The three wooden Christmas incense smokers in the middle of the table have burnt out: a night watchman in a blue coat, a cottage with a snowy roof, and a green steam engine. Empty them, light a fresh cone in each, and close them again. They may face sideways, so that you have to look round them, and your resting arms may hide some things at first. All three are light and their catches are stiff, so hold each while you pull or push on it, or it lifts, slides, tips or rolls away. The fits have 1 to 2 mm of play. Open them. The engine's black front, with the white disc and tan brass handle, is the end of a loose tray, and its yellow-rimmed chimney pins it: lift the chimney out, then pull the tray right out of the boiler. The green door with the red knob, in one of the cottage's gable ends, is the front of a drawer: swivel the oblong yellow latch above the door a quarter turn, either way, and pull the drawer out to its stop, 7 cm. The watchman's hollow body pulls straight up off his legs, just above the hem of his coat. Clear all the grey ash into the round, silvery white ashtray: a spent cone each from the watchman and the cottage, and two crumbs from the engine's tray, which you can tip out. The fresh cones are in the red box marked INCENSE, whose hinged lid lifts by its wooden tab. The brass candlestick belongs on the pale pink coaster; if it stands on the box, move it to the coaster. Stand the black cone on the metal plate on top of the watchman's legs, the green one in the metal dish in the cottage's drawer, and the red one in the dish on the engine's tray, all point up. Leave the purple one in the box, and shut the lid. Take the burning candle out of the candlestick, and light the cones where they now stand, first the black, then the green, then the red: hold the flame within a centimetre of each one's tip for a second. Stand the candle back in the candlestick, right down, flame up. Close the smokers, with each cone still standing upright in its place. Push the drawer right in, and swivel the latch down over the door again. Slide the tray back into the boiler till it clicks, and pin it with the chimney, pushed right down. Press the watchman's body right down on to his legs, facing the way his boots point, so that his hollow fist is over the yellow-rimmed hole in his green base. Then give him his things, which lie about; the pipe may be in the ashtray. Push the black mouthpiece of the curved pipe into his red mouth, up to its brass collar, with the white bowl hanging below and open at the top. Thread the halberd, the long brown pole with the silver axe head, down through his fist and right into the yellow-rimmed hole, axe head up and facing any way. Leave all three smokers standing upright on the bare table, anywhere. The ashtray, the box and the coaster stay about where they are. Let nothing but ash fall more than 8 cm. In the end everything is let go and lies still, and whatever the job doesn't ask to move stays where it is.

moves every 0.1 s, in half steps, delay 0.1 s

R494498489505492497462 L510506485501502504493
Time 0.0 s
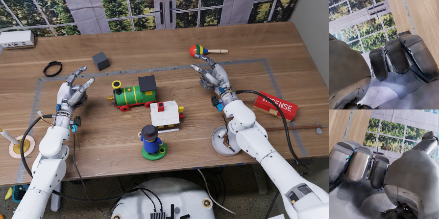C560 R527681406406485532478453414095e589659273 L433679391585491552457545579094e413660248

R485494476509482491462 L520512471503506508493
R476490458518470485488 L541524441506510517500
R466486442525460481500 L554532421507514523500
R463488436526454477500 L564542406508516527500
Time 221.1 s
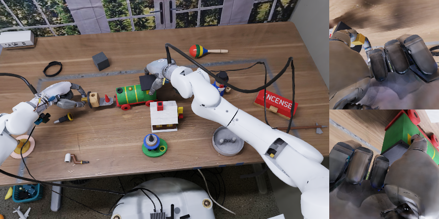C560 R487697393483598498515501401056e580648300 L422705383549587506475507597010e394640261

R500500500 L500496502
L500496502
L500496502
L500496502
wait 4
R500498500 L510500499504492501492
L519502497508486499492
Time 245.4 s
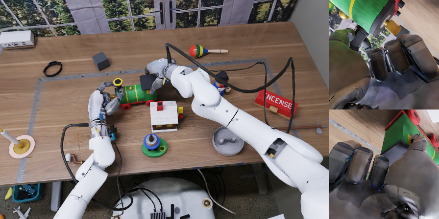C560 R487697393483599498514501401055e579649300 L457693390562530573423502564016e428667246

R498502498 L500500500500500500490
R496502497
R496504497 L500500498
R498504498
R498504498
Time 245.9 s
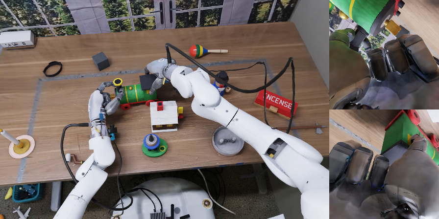C560 R487697393483599498515501401055e579649300 L456693390561530573423502564016e428667246

R498506498
R498506498
R498504498
R500504498
R500504498
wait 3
R500500498498500500540 L500502500500500500534
R500498498498500500540 L500502500500500500534
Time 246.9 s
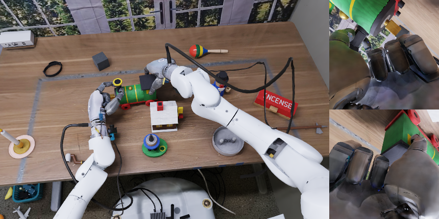C560 R487697393483599498515500401060e579649300 L456693390561530573423502564021e427667246

R500498500500500500531 L500500500500500500524
R503494507502502500505 L498496502
R503474508 L484490487
R505454509 L472484474
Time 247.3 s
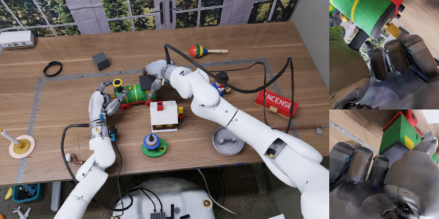C560 R486697392483599496516499401091e580648300 L457693389562530572424503564045e426666244

R530436517504498501500 L448488452497504510500
R559432523506494499500 L437492436491510519500
R601448529507488495500 L426504424483516536500
R621464530505482493500 L427514420477524547500
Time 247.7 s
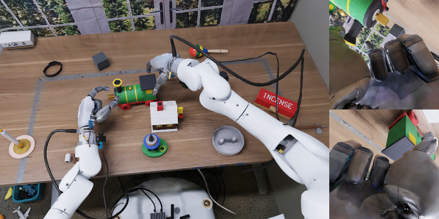C560 R493688392485599496521499402091e586644301 L449692379563540566428500569045e416663234

R638476535505484493500 L425516418474528553500
R637478532505484493500 L425516420474528555500
R637480530505484493500 L427514420474528553500
R637478530505484493500 L429514421474530553500
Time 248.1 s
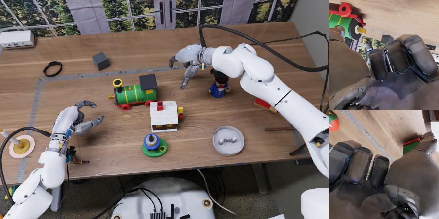C560 R518685395491600496537500407091e602634299 L436698362554572543445492583045e395646224

R639476533507484493500 L430516423474530555500
R636474534507484493500 L432516423474530555500
R623476532505486493500 L435516422474530553500
R609476530505488495500 L435518422474530553500e480426487
